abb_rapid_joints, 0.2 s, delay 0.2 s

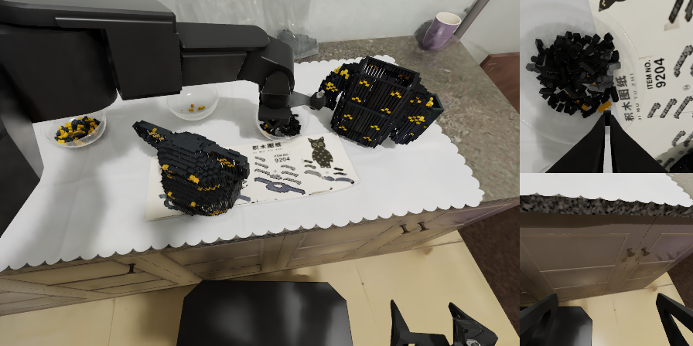R joints 60 7 -8 -119 -2 -3 2, 219 -285 -1, 85 -12 -52, -3 -98 17, 99. L joints 75 -10 -99 65 63 -31 -67, 609 -3 68, 11 0 -99, -99 5 -11, 5. Torso joints 95. Base. Camera 218 26 502, 50 0 -87, 2 -100 1
T_ROB_R: MoveAbsJ [59.8,7.0,-7.7,-119.0,-2.1,-3.3,1.7], vmax, fine, tool0;
T_ROB_R: g_MoveTo 98.9;
T_ROB_L: MoveAbsJ [75.1,-9.6,-99.2,64.8,63.1,-31.3,-66.5], vmax, fine, tool0;
T_ROB_L: g_MoveTo 4.7;
Set_torso [95.2];
Set_base [0.0,0.0,0.0];

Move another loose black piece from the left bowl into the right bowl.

T_ROB_L: MoveAbsJ [73.4,-5.0,-101.9,54.8,58.0,-36.5,-59.8], vmax, fine, tool0;
T_ROB_L: g_MoveTo 0.8;
Set_base [0.0,0.0,-0.1];
